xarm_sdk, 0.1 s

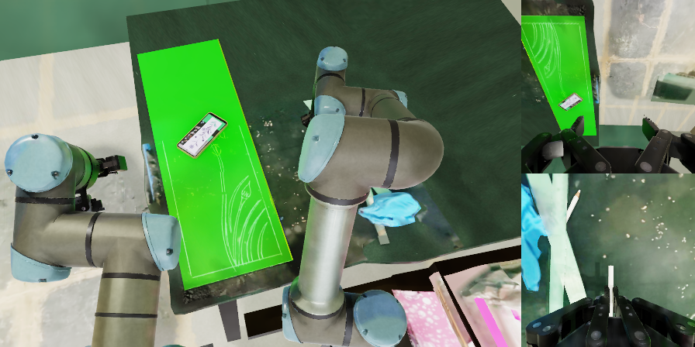R 603 -311 55, 0 0 -100, 2 100 0, 6. L 372 290 424, 49 2 -87, -2 100 1, 87. Camera -148 94 1180, 50 -14 -86, -26 -97 1
right.set_servo_cartesian([603.3, -310.5, 54.7, -179.9, -0.3, 178.7])
right.set_gripper_position(61)
left.set_servo_cartesian([371.8, 289.8, 424.0, 179.1, 29.4, -179.5])
left.set_gripper_position(846)

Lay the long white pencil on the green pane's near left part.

right.set_servo_cartesian([597.1, -300.3, 58.1, -179.8, -0.1, 178.6])
right.set_gripper_position(0)
